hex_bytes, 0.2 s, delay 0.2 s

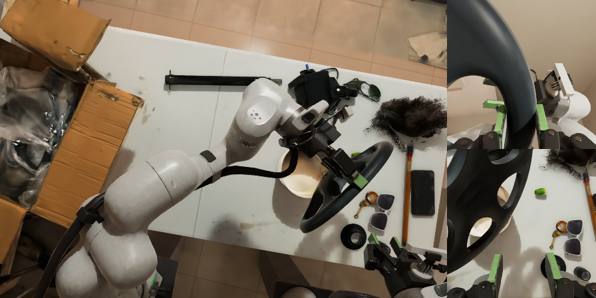R 396 776 -192, 9 86 50, 99 0 -17, 50. L 317 733 -45, 70 -15 -70, -11 -99 11, 34. Camera 1194, 0 100 4, 100 0 0

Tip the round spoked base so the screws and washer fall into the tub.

8008008008008008007327FA7F476174680680DFED
